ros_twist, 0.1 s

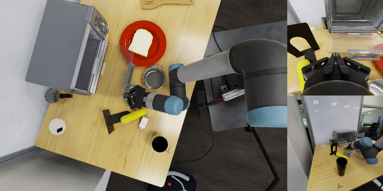R 649 14 66, 73 -30 -61, -38 -93 0, 1. Camera 569 70 921, -1 -5 -100, -99 15 0

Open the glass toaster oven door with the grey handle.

twist: {linear: {x: 0.035, y: -0.012, z: 0.186}, angular: {x: 0.00, y: 0.00, z: 0.00}}
gripper: {position: 0.000}
